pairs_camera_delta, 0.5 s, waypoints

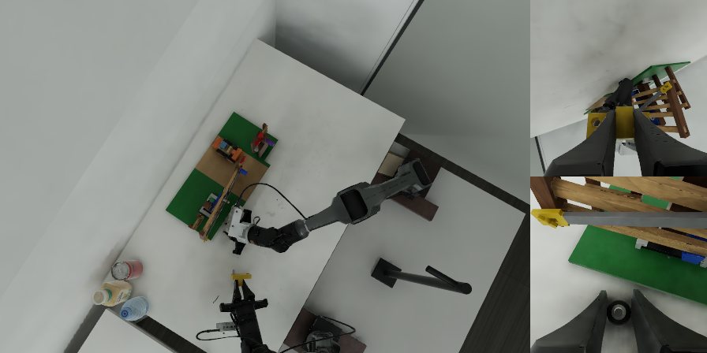R -119 174 1416, -69 -7 72, 27 -95 17, 20. L -78 332 1323, -23 -72 65, -93 -3 -36, 14. Camera 1440, 0 -17 -99

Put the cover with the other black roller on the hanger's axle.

R: rotation rx=+0.1 ry=+0.0 rz=-0.1 grip=-3 | L: rotation rx=+0.0 ry=+0.1 rz=+0.0 grip=-14
